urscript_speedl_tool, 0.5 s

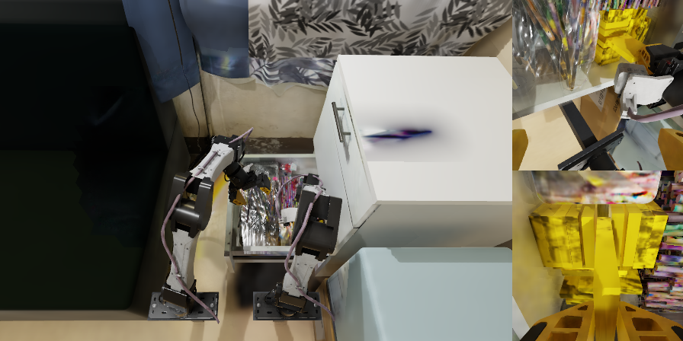R 213 997 403, 16 99 -1, 0 2 100, 12. L 15 879 455, 55 78 -31, 83 -54 13, 90. Camera 1299, 2 84 54, 100 -2 0

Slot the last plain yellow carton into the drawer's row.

speedl(in_tool([0.003, 0.001, 0.026, 0.00, 0.00, 0.00]), a=5) # right
rq_move(255) # right
speedl(in_tool([0.000, 0.000, 0.000, 0.00, 0.00, 0.00]), a=5) # left
rq_move(10) # left
